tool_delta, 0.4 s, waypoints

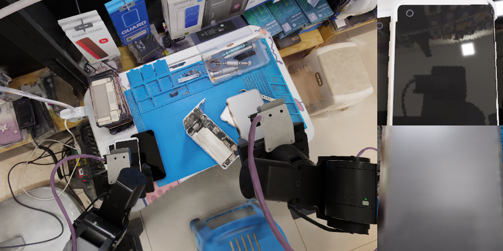R 146 533 63, -18 83 53, 94 -1 34, 76. L -164 714 -9, -7 85 52, 99 0 14, 89. Camera 745, 0 99 16, 100 0 0

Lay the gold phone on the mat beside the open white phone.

R500500500500500500485 L500500500500500500462
